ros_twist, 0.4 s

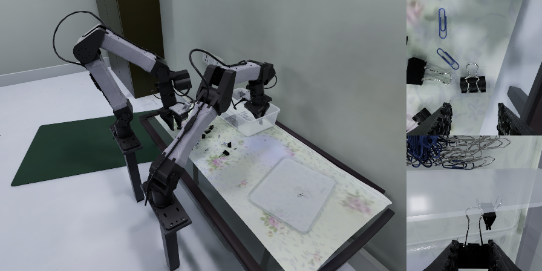R 536 -28 59, 29 4 -96, 95 4 29, 23. L 191 103 54, 7 -24 -97, -97 -25 0, 36. Camera -153 -679 631, 42 69 -59, 85 -52 0

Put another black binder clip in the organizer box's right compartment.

right_twist: {linear: {x: 0.003, y: 0.001, z: -0.032}, angular: {x: -0.01, y: 0.05, z: -0.01}}
right_gripper: {position: 0.000}
left_twist: {linear: {x: 0.000, y: 0.000, z: 0.000}, angular: {x: 0.00, y: 0.00, z: 0.00}}
left_gripper: {position: 0.037}
